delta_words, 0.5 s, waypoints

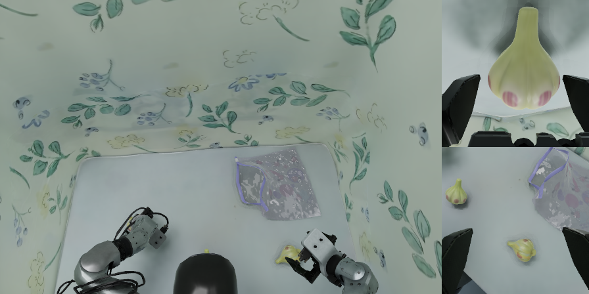R 186 807 151, -49 71 51, 72 0 70, 82. L -296 1031 272, -40 87 29, -61 -1 -80, 75. Camera 1070, -1 88 48, 100 2 0

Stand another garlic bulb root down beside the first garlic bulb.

R right 0 tipaway 0 L left 6 down 11 away 4 tipaway 0 close 2
